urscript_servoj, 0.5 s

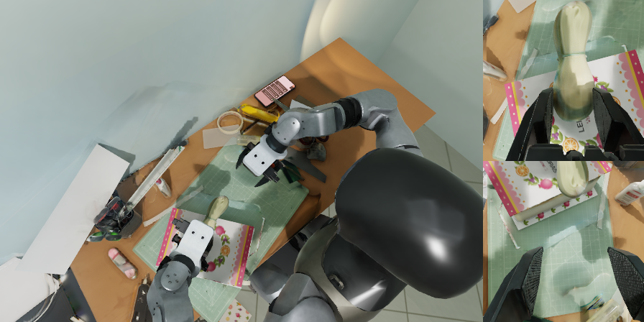R joints -76 -51 53 -24 44 52 41, 248 22 181, 5 64 -77, 97 14 18, 57. L joints 66 95 52 -28 -53 8 -38, 210 184 155, 36 -56 -75, -90 -41 -13, 33. Camera 91 166 770, 31 -24 -92, -62 -78 0
servoj([-1.3287, -0.8824, 0.9225, -0.4201, 0.7673, 0.9087, 0.7126]) # right
rq_move(77) # right
servoj([1.1433, 1.6659, 0.9148, -0.4825, -0.9172, 0.1372, -0.6669]) # left
rq_move(153) # left

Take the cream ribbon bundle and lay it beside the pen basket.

servoj([-1.2769, -1.0528, 0.9819, -0.3320, 0.5415, 0.6483, 0.7978]) # right
rq_move(74) # right
servoj([1.2546, 1.2113, 1.0095, -0.5691, -1.0537, 0.4175, -0.5595]) # left
rq_move(255) # left
